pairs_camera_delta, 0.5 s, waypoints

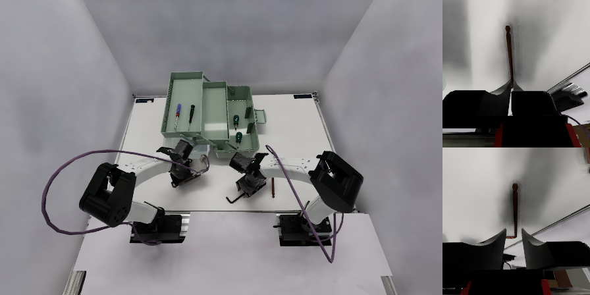R 99 200 840, 0 49 87, 60 69 -40, 34. L -187 165 874, 14 45 88, 44 76 -47, 5. Camera 854, -2 -51 -86

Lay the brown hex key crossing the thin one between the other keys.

R: position x=+3 y=+11 z=+11 rotation rx=-0.7 ry=+1.1 rz=-0.1 grip=+1 | L: position x=+0 y=+0 z=+0 rotation rx=+0.0 ry=+0.0 rz=+0.1 grip=-5
